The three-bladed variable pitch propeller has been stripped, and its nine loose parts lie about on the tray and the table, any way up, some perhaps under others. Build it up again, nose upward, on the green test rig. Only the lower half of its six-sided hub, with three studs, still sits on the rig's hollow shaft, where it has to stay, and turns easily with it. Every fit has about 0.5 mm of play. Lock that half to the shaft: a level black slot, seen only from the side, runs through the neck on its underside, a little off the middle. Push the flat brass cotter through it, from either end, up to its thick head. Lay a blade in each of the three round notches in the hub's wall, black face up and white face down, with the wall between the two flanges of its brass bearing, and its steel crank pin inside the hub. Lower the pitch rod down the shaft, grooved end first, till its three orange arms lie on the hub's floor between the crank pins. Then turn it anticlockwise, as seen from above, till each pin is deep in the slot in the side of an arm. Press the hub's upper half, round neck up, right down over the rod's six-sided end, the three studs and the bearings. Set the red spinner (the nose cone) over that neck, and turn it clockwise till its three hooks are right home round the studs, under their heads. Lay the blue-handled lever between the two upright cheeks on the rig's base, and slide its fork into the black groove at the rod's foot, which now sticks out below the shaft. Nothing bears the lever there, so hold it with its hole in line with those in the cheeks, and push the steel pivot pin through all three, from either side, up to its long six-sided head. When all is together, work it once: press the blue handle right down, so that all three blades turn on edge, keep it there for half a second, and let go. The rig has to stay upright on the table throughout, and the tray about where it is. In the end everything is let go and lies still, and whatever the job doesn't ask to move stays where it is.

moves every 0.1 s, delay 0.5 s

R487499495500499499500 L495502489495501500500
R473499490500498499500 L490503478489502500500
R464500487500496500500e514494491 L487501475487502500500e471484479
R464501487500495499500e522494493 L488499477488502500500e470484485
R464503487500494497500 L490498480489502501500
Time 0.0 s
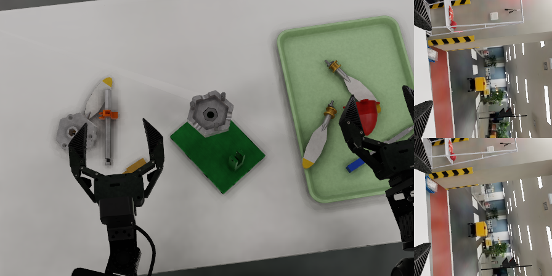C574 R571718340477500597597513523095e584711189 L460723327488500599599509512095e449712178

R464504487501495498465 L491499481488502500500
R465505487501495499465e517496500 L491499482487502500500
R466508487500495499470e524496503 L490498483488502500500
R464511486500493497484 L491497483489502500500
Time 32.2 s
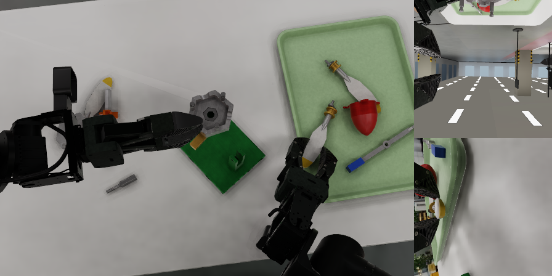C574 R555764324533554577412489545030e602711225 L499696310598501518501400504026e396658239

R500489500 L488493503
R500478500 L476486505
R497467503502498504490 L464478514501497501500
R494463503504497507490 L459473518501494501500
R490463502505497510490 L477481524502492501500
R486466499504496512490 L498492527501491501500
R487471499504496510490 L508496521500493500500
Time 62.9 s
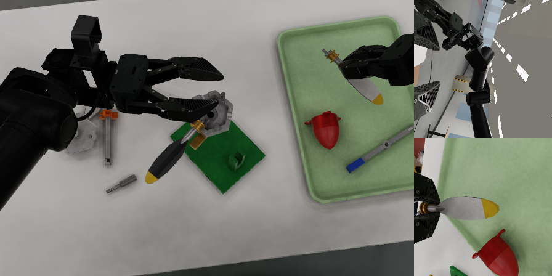C574 R562741357439574528437476426012e625671263 L507699324598486486482472406048e420676257

R475458488501491516490
R473459488501491516490
R468461485501491516490
R466463484501491516490
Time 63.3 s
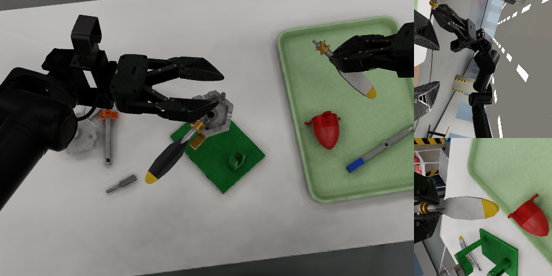C574 R552721351421558520454464419012e628668261 L507699324598486486482472406048e420676257

R462467481501491516490
R458469479501491516490
R461479479501492513490
R466486482501494510490
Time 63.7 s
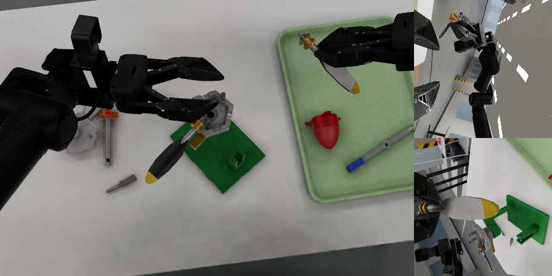C574 R541704345408538508474456414012e627669262 L507699324598486486482472406048e420676257

R470490484500495509490
R480493490500497506490
R484497492500497504490
R484498492501498504490
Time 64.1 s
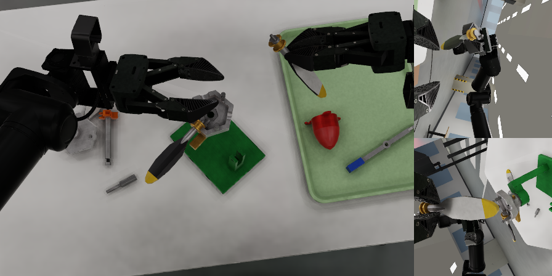C574 R526692337402517497495453412012e624672263 L507699324598486486482472406048e420676257

R484499491500498504490
R487501492499498503490
R489499494
R491500495500499502490
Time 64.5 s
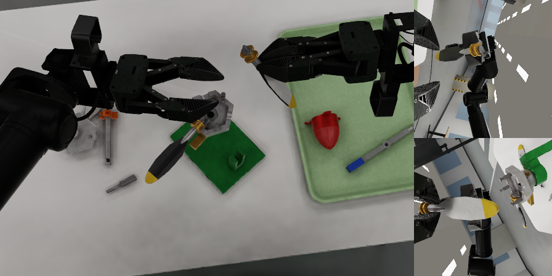C574 R517689332401508492503453412012e621676263 L507699324598486486482472406048e420676257

R492499495
R492500495500499502490
R493500495
R493500496500498502490
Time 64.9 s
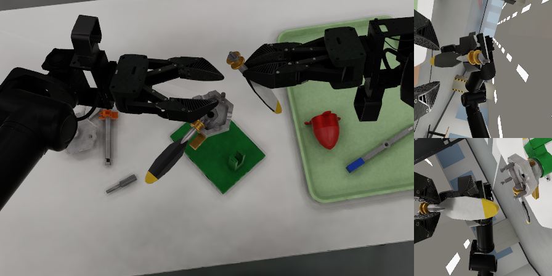C574 R512689329401505490507453412012e619678264 L507699324598486486482472406048e420676257

R495499497
R497500499
hold
hold
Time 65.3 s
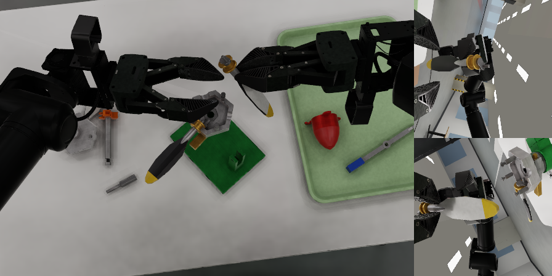C574 R509689328401503489509454412012e618680264 L507699324598486486482472406048e420676257

L508499498
L514499497500501500500
L515499495
L513499496
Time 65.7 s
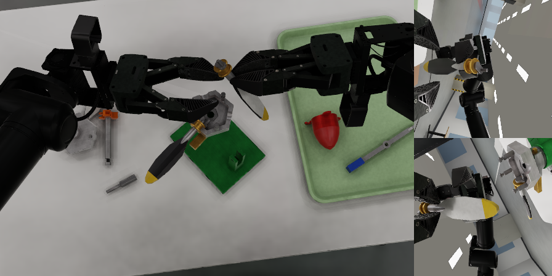C574 R508689327401502487511454412012e617680264 L507699324598486486482472406048e420677257

L511499496500502501500
L510500496
L506500498
L505500498
L508500497
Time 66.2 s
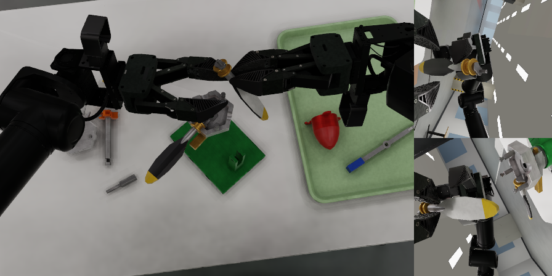C574 R508689327401501487511454412012e617680264 L512698324598485486482472406048e421677258

L509500497
L507500497
L504500498500500500470
L503500498500500500470
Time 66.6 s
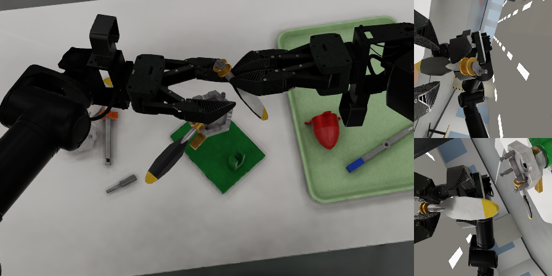C574 R508689327401501487511454412012e617680264 L514698323598486485481472406048e422677258

L502501499500501500477
L501501499500501500489
L501501499500500501489
L501501499500500501489
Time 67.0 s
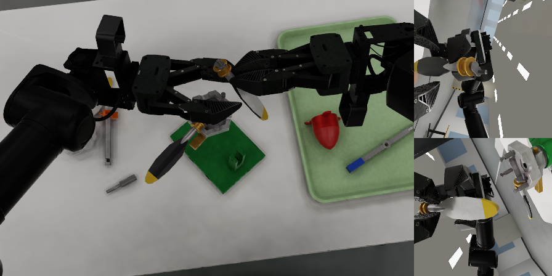C574 R508689327401501487511454412012e617680264 L516698323598486485481472406042e422677259

hold
hold
hold
hold
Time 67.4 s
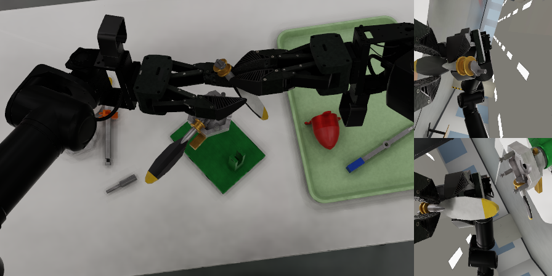C574 R508689327401501487511454412012e617680264 L517698323598486485481472406030e422677259

R500500500500500500514
R500500500500500500514
R500500500500500500511
R501500500500500500505 L499497501
L499498501
L499498501
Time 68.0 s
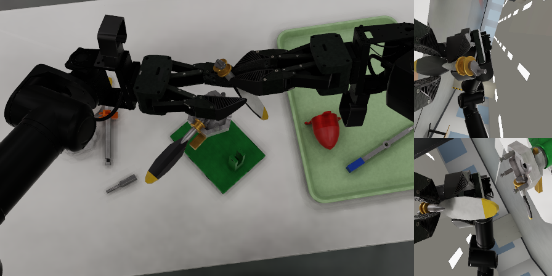C574 R508689327401501487511454412012e617680264 L517698323598486485481472406030e422677259

L499498501
L499499501
R509500501
R516500502
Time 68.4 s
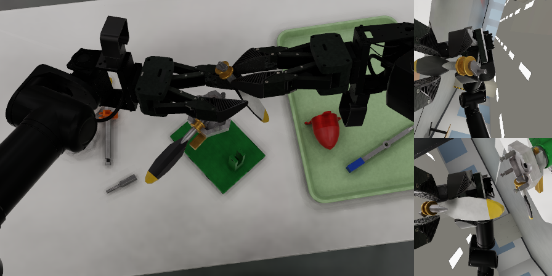C574 R508689327401501487511454412024e617680264 L517699322598487484481471406030e422677259

R518501504
R515502503
R512502502
R509502501
R508502501
R508502501
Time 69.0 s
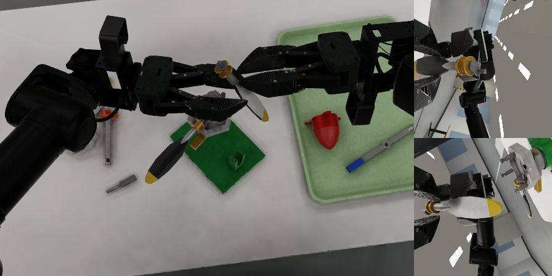C574 R512688327401501487511454412024e619679263 L517698322598487484481472406030e422677259

R509502502
R508502502
R505502501
R502502501
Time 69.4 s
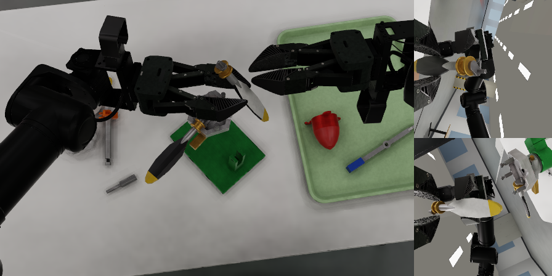C574 R516688328401501487511454412024e620678262 L517698322598487484481472406030e422677259

R501502500
hold
hold
hold
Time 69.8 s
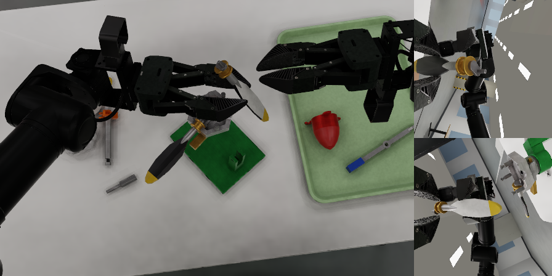C574 R519688328401501487511454412024e621678262 L517698322598487484481472406030e422677259

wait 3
R502502515497502499500 L498500503503502503490
R504504530493505498500 L495501506506503505490
R502501525495504498500 L497500506505503505490
R501501525494504498500 L497502505505503506490
R502504532491506497500 L496504505507505508490
R502503535490507496500 L495502507508505508490
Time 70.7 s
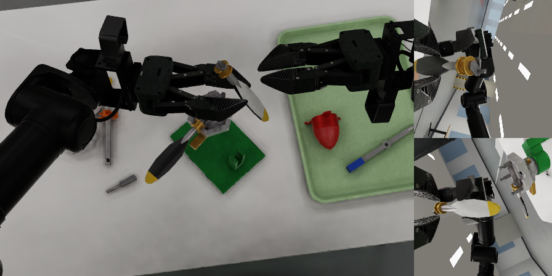C574 R520690330401502488509452413024e620677263 L516699323598488483480472406030e422676259

R502501535491506497500 L496502507509505508490
R502501536492505497500 L495503506509505509490
R502503537492505497500 L496503507508505509490
R500499523495503499500 L497501504505503506490
